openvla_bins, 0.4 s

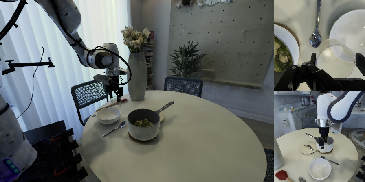R -142 55 858, 1 92 39, -75 -25 61, 68. Camera 584, -2 -92 -39

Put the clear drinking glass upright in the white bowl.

94 151 175 128 105 117 206
